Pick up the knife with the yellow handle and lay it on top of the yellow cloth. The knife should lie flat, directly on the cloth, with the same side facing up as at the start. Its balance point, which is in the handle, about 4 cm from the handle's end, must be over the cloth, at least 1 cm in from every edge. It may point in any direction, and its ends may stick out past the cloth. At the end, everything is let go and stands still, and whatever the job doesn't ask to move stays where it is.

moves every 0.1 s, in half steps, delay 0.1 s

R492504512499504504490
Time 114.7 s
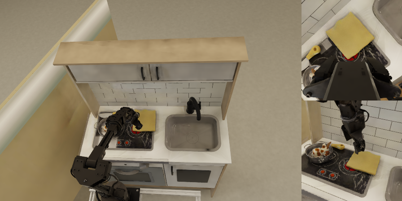C556 R455728379512594532427486567056

R485504520498512506490
R464516545491526514495
R447522565485536520500
R437536576482540522500
R435542577482542522500
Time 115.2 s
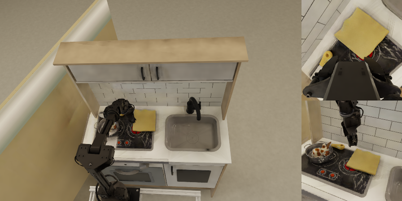C556 R448731390508597525445484582047

R446542562484534518500
R459542548486528512500
R476534528491520508500
R487526513494510504500
R496510505497506503500
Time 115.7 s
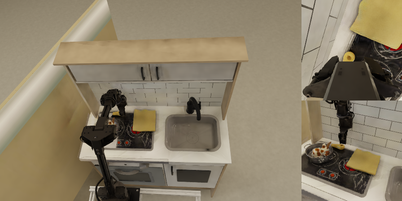C556 R438741403503599513468488594047

hold
hold
hold
hold
hold
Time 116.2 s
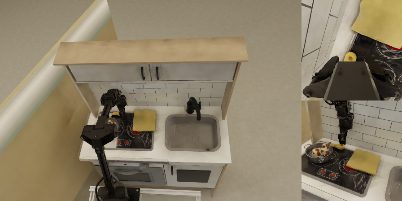C556 R437742404502599513469489594047

hold
hold
R497512501
R492524504
R492542504
R491552503
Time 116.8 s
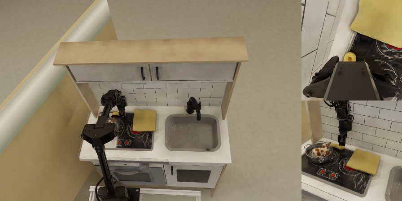C556 R437744404502599512471489595047

R494542500
R499532497
R501520498
R500514500
R500508500501500498460
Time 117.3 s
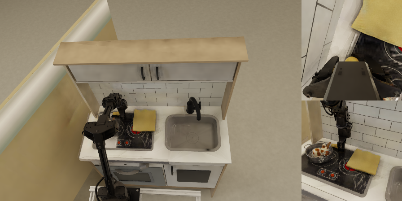C556 R436751405501599513470488595047

R501506498501500498460
R500504500502498501469
R500504500502498501474
R500504500501498498474
R501504498501498498474
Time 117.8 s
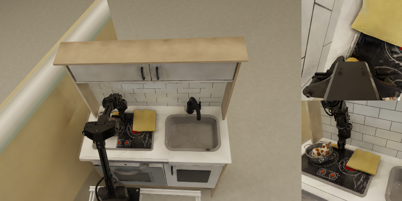C556 R436752405501599513471488595027

R501488498
R503474499
R521452494500508500490
R539432492500518500490
R538442494502520501490
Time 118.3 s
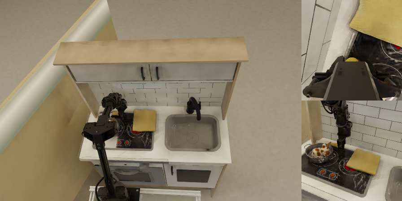C556 R436748404501599511473490596027

R540466492503522499490
R525484495501512498490
R509488499
R504490499
R502490501
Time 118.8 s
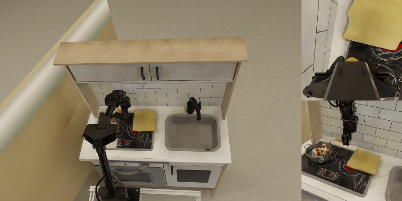C556 R442743403502599511483489598027

R502492501
R504490499
R503492499
R502496501
hold
hold
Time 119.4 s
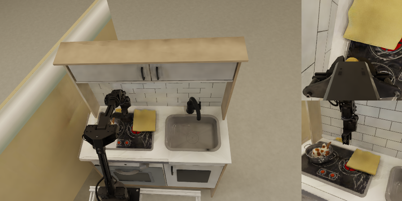C556 R442742402502599512483489598027

R521496492500510500490
R540492486500520500490
R575498470500542500490
R600508453500560500490
R594526451500552500490
R579540459503538499490
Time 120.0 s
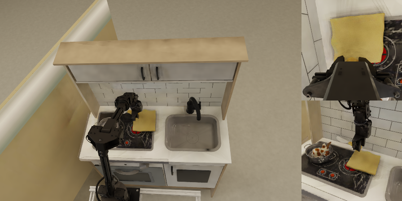C556 R458742395506599510516490598027

R547540473503520499490
R521538486
R506528496
R501524498
R500514500
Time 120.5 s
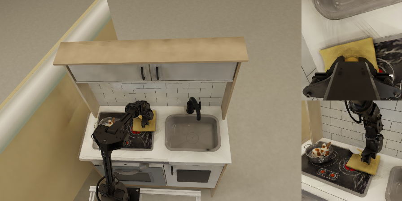C556 R467748391508599511530487595027

R497510501
R497508501
R498508499
R500508500
R499508502
R497506501
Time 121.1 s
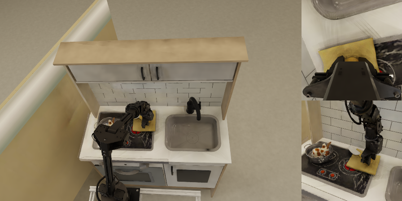C556 R467749391508599511530487595027

hold
hold
hold
R500500500500498500514
R500500500500498500513
R500498500500500500510
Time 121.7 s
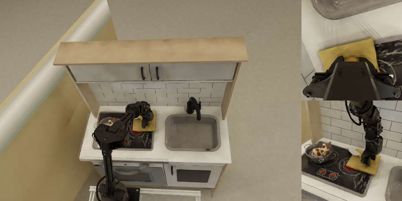C556 R467750391508599511529487595033

R500496500
R500484500
R500472500
R497448495494500504518
R496424492494500506518
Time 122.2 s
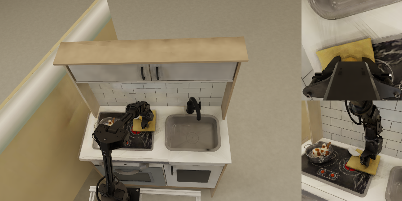C556 R467749389507600507530491595043

R496434492499500504509
R496456488499500504500
R497478491
R499488497
R501492498
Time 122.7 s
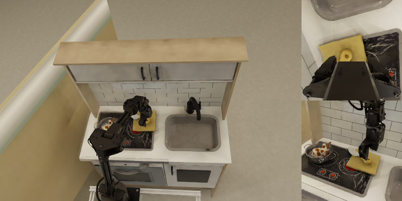C556 R466739387505600503529495595056

R501492498
R500492500
R500496500
hold
hold
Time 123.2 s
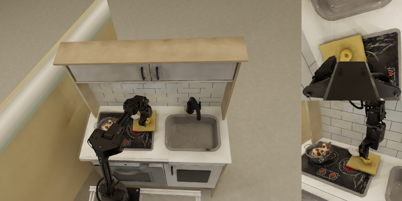C556 R466738387504600504529495595056

hold
hold
hold
hold
hold
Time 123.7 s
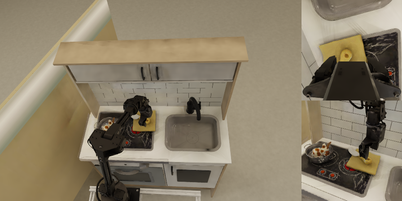C556 R466738387504600504529495595056

hold
hold
hold
hold
hold
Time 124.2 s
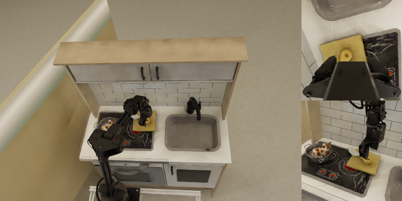C556 R466738387504600504529495595056

done
